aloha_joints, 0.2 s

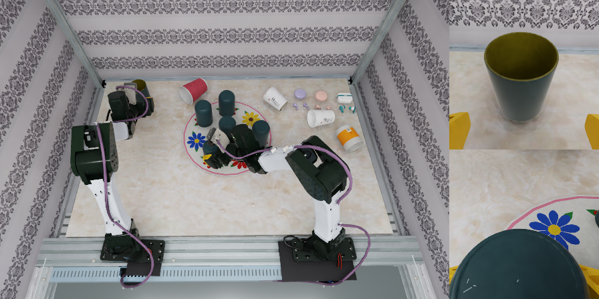R joints 39 113 55 27 -23 -14, 342 63 71, 35 81 -47, 92 -39 2, 67. L joints 10 119 67 27 8 1, 559 358 94, 90 -1 -43, -1 -100 2, 87. Camera -162 -1 955, 50 1 -87, 0 -100 -1
[0.177, 2.069, 1.164, 0.474, 0.142, 0.026, 0.93, 0.678, 1.976, 0.964, 0.475, -0.401, -0.250, 0.72]

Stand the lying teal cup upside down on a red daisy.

[0.178, 2.112, 1.190, 0.543, 0.127, 0.040, 0.93, 0.678, 2.011, 0.948, 0.570, -0.427, -0.219, 0.64]
